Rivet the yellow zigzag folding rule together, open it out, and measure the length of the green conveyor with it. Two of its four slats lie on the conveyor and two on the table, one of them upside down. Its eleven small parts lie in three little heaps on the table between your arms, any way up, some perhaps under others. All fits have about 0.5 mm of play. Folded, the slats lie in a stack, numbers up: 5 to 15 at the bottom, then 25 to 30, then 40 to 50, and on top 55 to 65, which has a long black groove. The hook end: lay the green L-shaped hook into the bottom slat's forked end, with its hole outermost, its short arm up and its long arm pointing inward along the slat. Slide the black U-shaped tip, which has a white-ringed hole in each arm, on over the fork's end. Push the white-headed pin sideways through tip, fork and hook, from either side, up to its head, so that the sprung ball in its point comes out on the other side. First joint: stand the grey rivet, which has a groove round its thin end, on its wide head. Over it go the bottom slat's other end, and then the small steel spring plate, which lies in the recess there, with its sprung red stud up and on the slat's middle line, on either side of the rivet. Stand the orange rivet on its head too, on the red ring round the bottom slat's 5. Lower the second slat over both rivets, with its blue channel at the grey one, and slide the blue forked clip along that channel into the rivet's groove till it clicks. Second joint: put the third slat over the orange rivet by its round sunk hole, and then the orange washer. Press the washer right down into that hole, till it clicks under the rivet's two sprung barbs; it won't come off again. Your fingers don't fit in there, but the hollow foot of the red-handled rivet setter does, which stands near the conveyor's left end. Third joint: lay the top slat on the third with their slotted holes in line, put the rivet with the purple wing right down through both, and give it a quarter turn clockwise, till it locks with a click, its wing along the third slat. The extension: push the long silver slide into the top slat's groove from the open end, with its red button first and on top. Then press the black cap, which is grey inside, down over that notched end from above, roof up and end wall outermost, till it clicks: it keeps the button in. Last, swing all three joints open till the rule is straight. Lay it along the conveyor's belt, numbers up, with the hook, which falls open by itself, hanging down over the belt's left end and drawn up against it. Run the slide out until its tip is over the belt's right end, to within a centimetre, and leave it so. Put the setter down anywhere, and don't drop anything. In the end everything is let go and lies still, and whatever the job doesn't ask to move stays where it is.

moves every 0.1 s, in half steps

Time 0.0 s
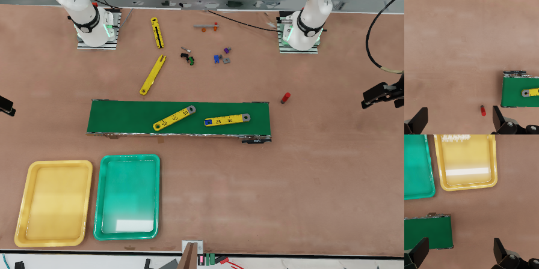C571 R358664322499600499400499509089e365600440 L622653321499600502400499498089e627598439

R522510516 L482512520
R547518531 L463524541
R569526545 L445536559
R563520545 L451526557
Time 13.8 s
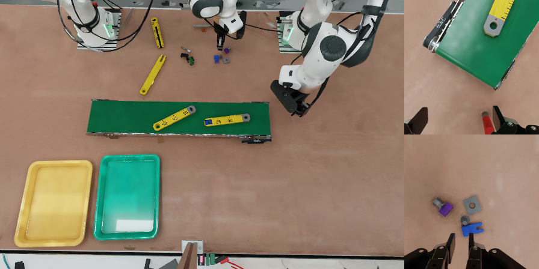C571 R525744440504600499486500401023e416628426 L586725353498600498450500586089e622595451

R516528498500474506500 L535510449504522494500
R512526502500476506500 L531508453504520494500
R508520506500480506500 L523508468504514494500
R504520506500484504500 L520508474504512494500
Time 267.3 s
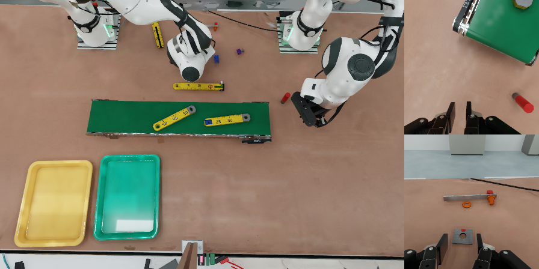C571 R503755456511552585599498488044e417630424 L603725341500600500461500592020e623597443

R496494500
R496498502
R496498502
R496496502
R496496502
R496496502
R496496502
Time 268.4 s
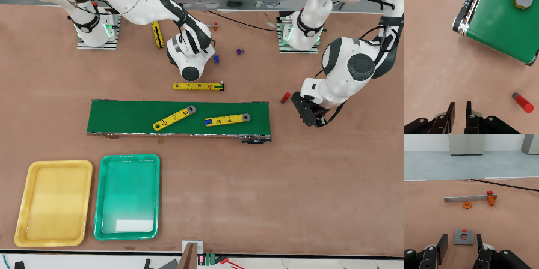C571 R503755456511552585599499487044e416629424 L603725341500600500461500592020e623597443

hold
hold
hold
hold
R502496504484500502511
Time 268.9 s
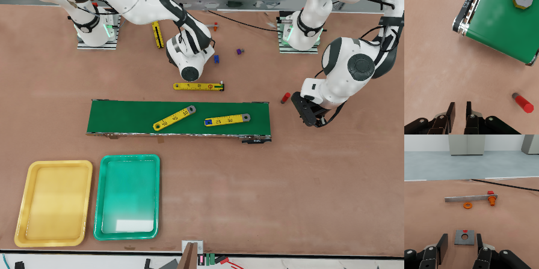C571 R502754456511552585599500487044e416629425 L603725341500600500461500592020e623597443

R504492506468502505511
R504490512454502507510
R500484518448500507500
R496482520444498507500
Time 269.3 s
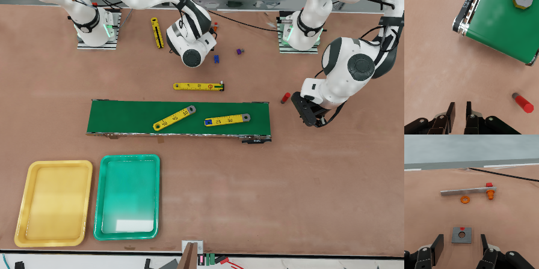C571 R504754457510567573599500486055e415622432 L603725341500600500461500592020e623597443

R494484516444500507500
R494488508446500507500
R494490504446502507500
R494492502448502507500
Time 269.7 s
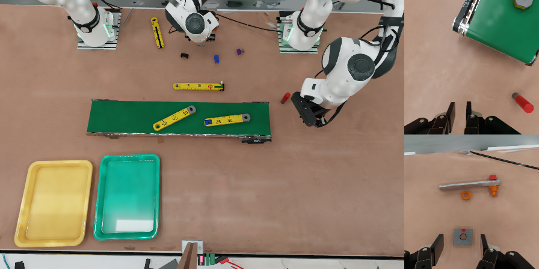C571 R503751460507585552599500487055e413613445 L603725341500600500461500592020e623597443

R498492502448502507500
R498494504450502507500
R502494504452502505500
R502496504454502505500
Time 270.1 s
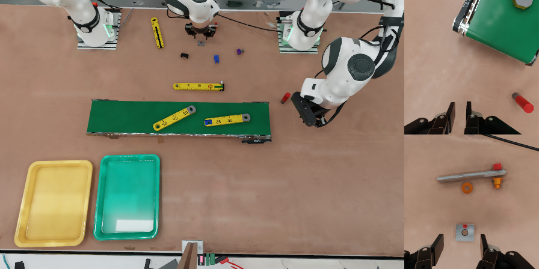C571 R503751461503596527599501487055e412609455 L603725341500600500461500592020e623597443

R502498504454502505500
R504504502458502503500
R506510504462502503500
R506516500474502500500
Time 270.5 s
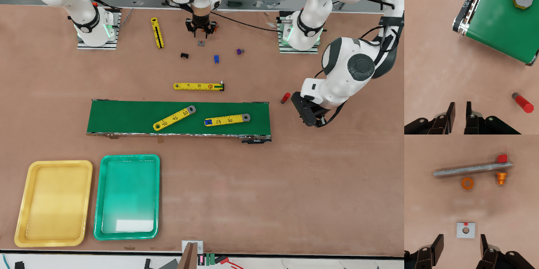C571 R503751463500600506599501486055e412608462 L603725341500600500461500592020e623597443

R506520496484502500500
R508524492492500500500
R508528488
R512528488
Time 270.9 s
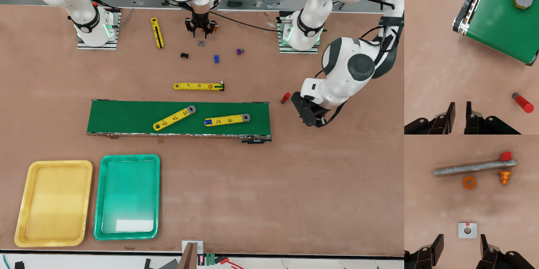C571 R502752463500600502599500486055e412608464 L603725341500600500461500592020e623597443

R512532492
R514536496
R514532496
R514528496
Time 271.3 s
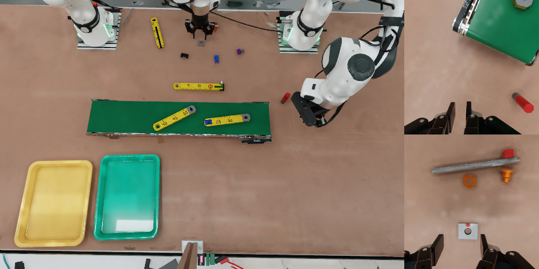C571 R502754462500600502599500486055e413608464 L603725341500600500461500592020e623597443

R514524496
R516520496
R516518496
R514516496
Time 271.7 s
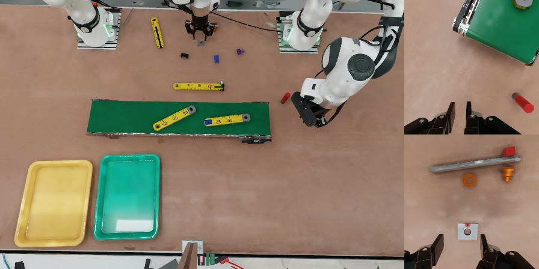C571 R502755462500600501599500486055e414609464 L603725341500600500461500592020e623597443

R514512498
R514508500
R512502500
R506498500
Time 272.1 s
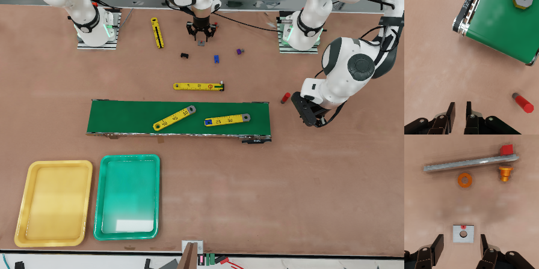C571 R504757462500600501599500486055e416611465 L603725341500600500461500592020e623597443

R502496498
R498496498
R496498500
R494498500
R494498500
R494498500
R494498500
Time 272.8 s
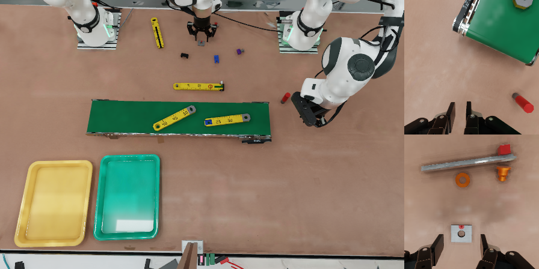C571 R504757462500600501599500486055e417611465 L603725341500600500461500592020e623597443

R494498500
R496498500
R496496500
R498496500
R498496500
R498496500
R498496500
R498496500
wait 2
R498506500
R498514500
R498514500
R498520500
R498526500
R498532500
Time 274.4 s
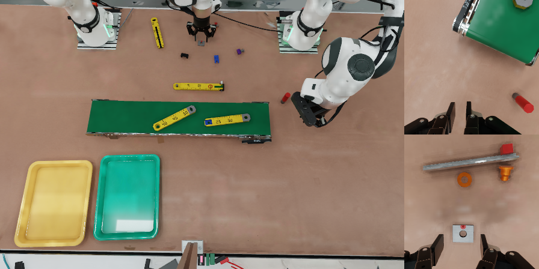C571 R503757462500600501599500486055e417611465 L603725341500600500461500592020e623597443

R500536500
R502538500
R506534500
R508530500
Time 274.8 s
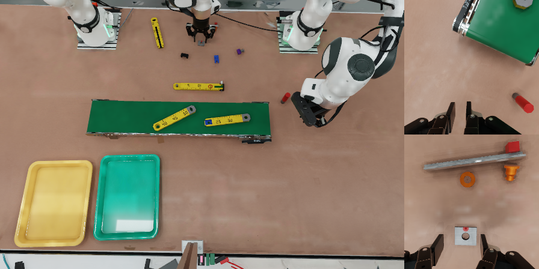C571 R502759462499600501599501487055e418612464 L603725341500600500461500592020e623597443

R508526498
R510524498
R510522498
R510522498
R510522498
R510522498
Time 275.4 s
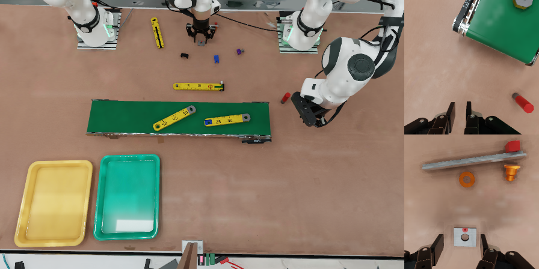C571 R503760462499600501599501486055e418612464 L603725341500600500461500592020e623597443

R508520498
R506516500
R504506500
R506500500
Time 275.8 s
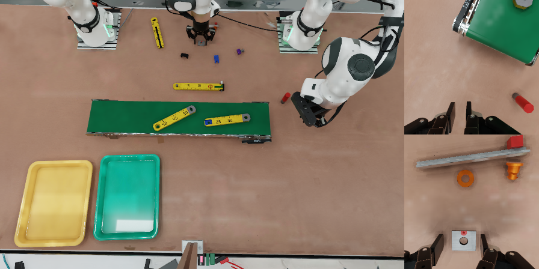C571 R503763462500600501599500486055e420613464 L603725341500600500461500592020e623597443

R506496500
R506496500
R504498500
hold
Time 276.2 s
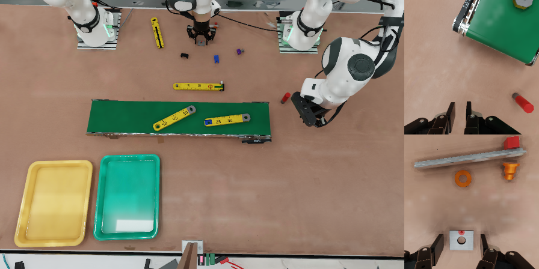C571 R504762462501600501599500486055e420613464 L603725341500600500461500592020e623597443

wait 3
R498498500
R498496500
R498496500
R498496500
R498496500
R498496500
R498496502
R498498502
